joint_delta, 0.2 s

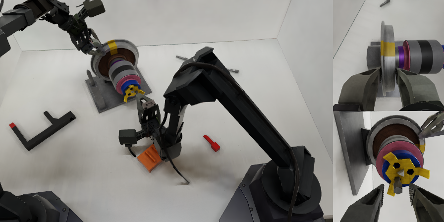R joints 56 49 37 38 -87 -91, 352 19 100, 95 32 0, 1 -4 100, 32. L joints -7 31 -11 -31 62 78, 514 124 182, 13 -48 -87, -96 -29 1, 23. Camera -119 -3 715, 56 -8 -83, -15 -99 -1

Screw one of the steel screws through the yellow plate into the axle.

R497502496500500496501 L499503496506498493477
